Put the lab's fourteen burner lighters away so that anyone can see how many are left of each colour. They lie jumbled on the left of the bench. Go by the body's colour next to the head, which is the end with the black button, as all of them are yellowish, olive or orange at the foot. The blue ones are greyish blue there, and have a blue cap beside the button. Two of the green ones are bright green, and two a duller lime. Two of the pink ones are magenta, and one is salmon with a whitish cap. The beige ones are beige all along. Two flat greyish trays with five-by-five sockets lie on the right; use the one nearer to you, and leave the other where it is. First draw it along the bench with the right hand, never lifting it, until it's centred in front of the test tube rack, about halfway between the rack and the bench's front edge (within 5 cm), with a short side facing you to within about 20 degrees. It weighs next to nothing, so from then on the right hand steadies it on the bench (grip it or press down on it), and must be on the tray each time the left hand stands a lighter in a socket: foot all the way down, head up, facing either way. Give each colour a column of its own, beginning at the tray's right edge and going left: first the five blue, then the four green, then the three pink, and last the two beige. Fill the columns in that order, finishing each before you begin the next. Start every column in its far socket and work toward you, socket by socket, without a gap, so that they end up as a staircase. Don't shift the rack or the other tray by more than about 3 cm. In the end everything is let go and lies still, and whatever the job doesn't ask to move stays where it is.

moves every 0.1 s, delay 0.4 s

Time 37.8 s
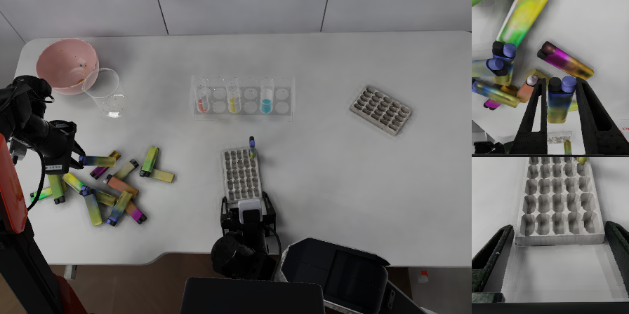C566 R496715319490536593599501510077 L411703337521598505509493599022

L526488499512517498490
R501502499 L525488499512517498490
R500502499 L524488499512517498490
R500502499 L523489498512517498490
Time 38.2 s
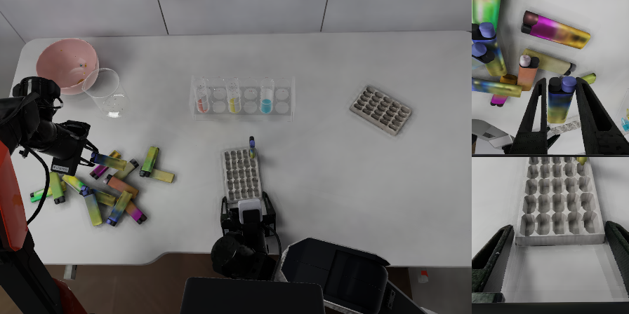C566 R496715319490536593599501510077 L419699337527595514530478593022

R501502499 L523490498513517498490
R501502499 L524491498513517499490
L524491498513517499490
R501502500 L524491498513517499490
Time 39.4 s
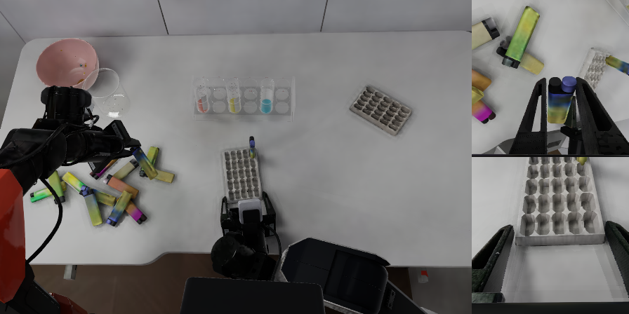C566 R496715319490536593599501510077 L443689337548580535574441532022

L523498497513515499490
R501502499 L523498497513515499490
R500502499 L523499496513516500490
L522500497513516500490
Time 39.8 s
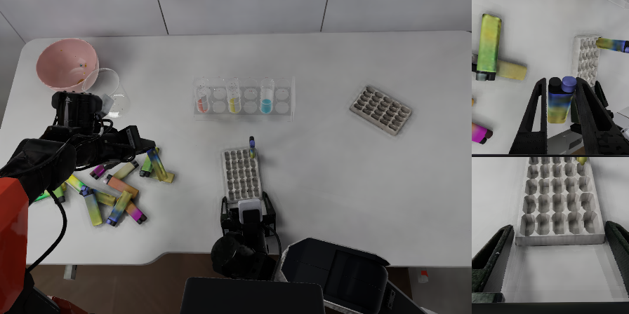C566 R496715319490536593599501510077 L451688337557573538578437503022

R501502499 L523501497513515499490
R501502500 L522502497513514499490
R501502500 L522504496513515500490
R501502499 L522504496514515500490
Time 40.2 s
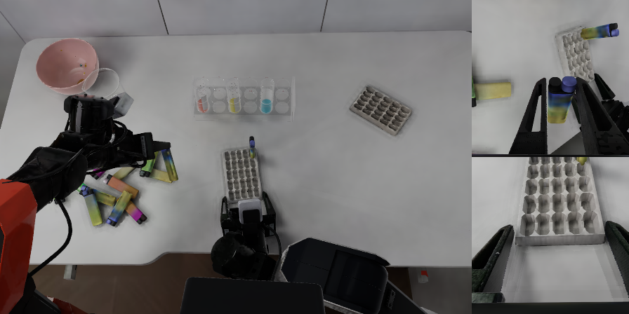C566 R496715319490536593599501510077 L459686337566565539575439475022

R500502499 L523506497513514499490
L523508497513514499490
R501502499 L522509497513514500490
R501502500 L522510496513514500490
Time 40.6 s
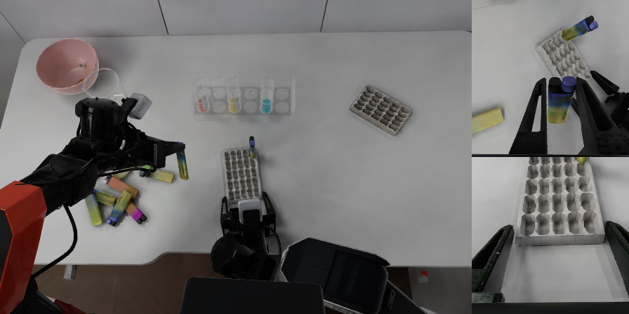C566 R496715319490536593599501510077 L468685336575554538566448445022

R501502500 L522510497513514499490
L522511497513513499490
R500502499 L522512497513513500490
R500502499 L523512496513513500490
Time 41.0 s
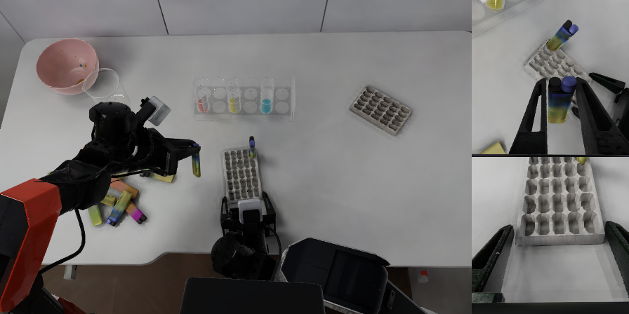C566 R496715319490536593599501510077 L476685336582545534553462424022

L523512496513513499490
R501502500 L523513495513513499490
R501502500 L522514496513513499490
R501502499 L522514496513513498490
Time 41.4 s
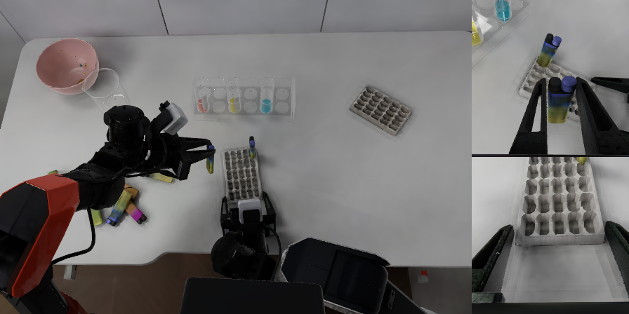C566 R496715319490536593599501510077 L484687336588537529538481409022

R500502499 L522514496513512498490
L515513497507507500490
R501502499 L513513497506506500490
R501502499 L513510498508507499490
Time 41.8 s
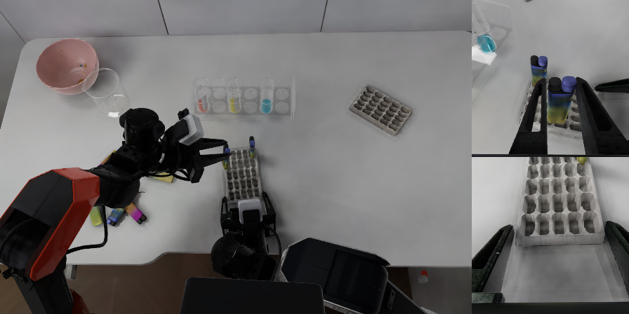C566 R496715319490536593599501510077 L491688335593529522523499403022

R501502500 L513510499508507499490
L509510499504505500490
R501502499 L507509500
L507508500
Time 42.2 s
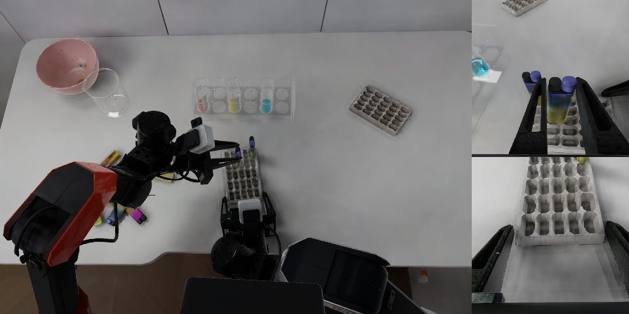C566 R496715319490536593599501510077 L496690334595525517514512402022

L507508501
L508509501
R501502500 L507509501
R501502500 L505507500
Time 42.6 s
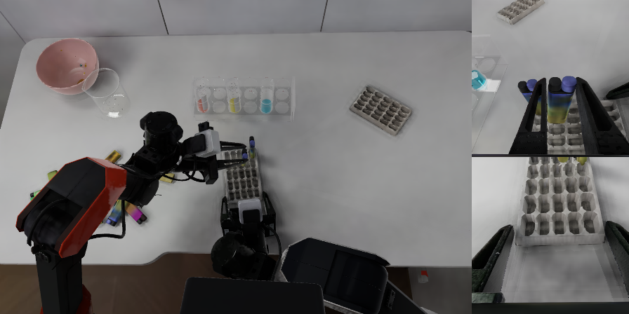C566 R496715319490536593599501510077 L498692334596524514510516402022

L503505500
R500502499 L502503500
R500502499 L501503499
L501503499
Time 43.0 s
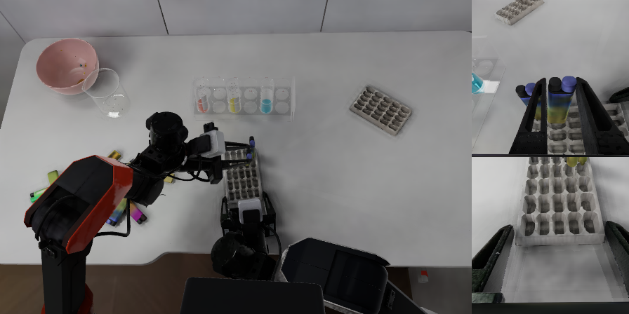C566 R496715319490536593599501510077 L500694335596524513510516402022

L501503499
R501502499 L501503499
R501502499 L501502500
R501502500
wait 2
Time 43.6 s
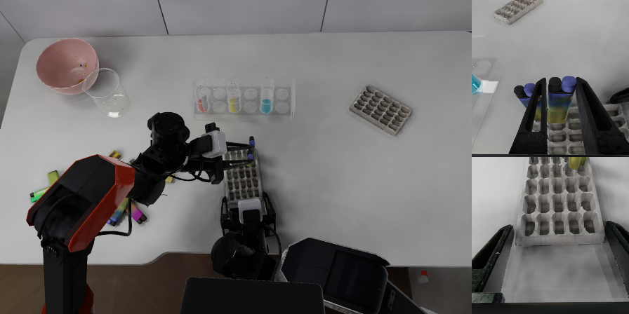C566 R496715319490536593599501510077 L501694335596524513509516402022

hold
R500502499
R500502499 L504502502500499501490
R501502499 L508505503500498503490
L508506502
L505505500
R501502499 L501505500
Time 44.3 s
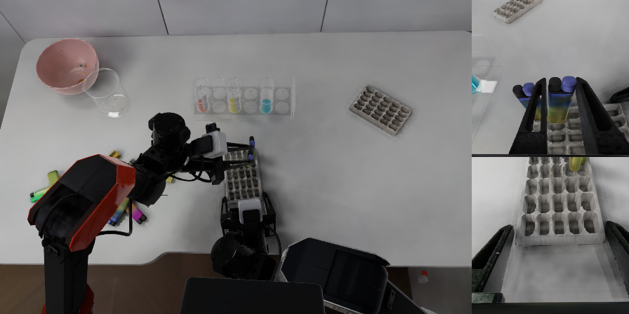C566 R496715319490536593599501510077 L501695335596525515511516402022

L500506500
R501502500 L500506500
R501502500 L501506500
R501502499 L501506500
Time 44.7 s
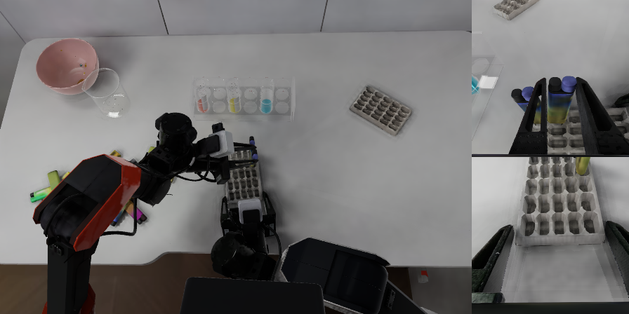C566 R496715319490536593599501510077 L503696336595526515511516402022

R500502499 L501505499499499499490
R500502499 L500506499498499498490
R501502499 L499506498497500498490
L498506501494500498490
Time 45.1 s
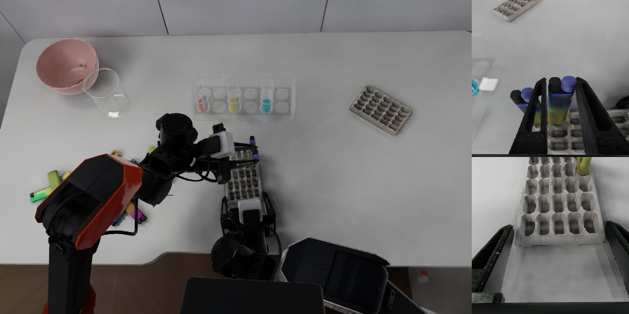C566 R496715319490536593599501510077 L504696336596525515511517402022

R501502500 L497505504492500497490
R501502500 L497505504493501497490
L497506503495501498490
L496505503496500498490
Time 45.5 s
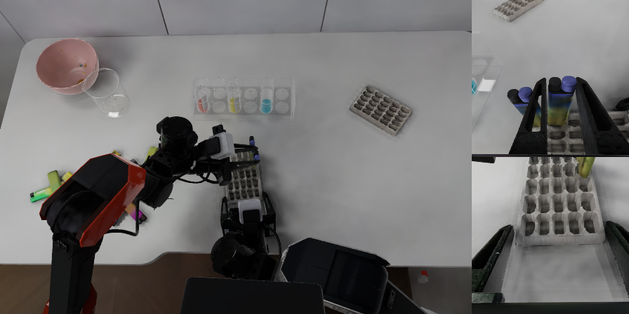C566 R496715319490536593599501510077 L504697336596523516513513402022

R500502499 L497504502497500499490
R500502499 L498503501
R501502499 L499502500
R501502500 L499502500
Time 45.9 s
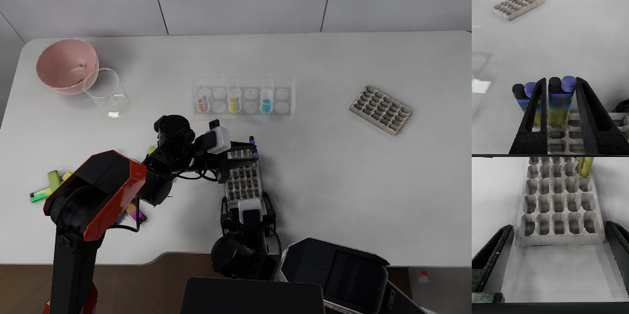C566 R496715319490536593599501510077 L503698337597520514513506401022

R501502500 L499502500
R501502499
R500502499
R501502499
R501502499
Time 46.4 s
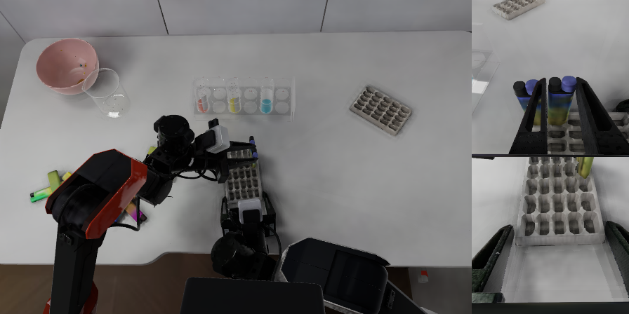C566 R496715319490536593599501510077 L503698337597520513512505401022

R501502500
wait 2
R500502499
R500502499 L500500500500500500514
R501502499
hold
R501502499 L500498501501500500492
L500498501501500500491
L500497501501500499494
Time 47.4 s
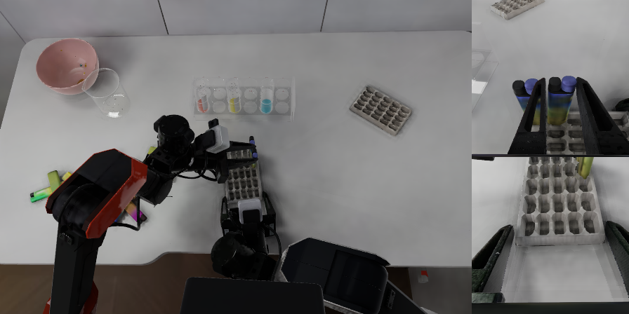C566 R496715319490536593599501510077 L503699337597520512512504401034

R501502500 L500498500
R501502500
R501502499
R500502499 L497498500
